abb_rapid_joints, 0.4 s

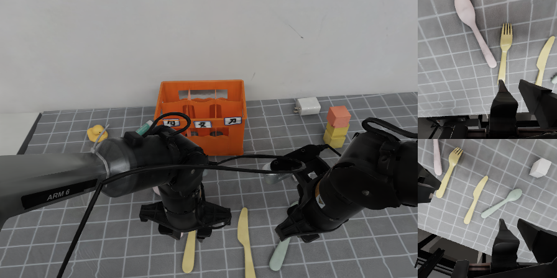R joints 43 88 -51 -9 47 24, 235 -111 99, 18 7 -98, 41 -91 1, 31. L joints -43 104 -62 1 53 -41, 240 84 64, 0 -1 -100, -9 -100 1, 32. Camera 11 31 568, 67 3 -74, -1 -100 -4
T_ROB_R: MoveAbsJ [43.2,87.9,-51.5,-8.8,46.6,23.6], vmax, fine, tool0;
T_ROB_R: g_MoveTo 30.5;
T_ROB_L: MoveAbsJ [-42.7,104.3,-62.0,0.9,52.8,-40.5], vmax, fine, tool0;
T_ROB_L: g_MoveTo 32.0;

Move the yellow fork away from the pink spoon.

T_ROB_R: g_MoveTo 31.0;
T_ROB_L: MoveAbsJ [-42.6,104.2,-61.8,1.6,53.6,-40.7], vmax, fine, tool0;
T_ROB_L: g_MoveTo 31.3;
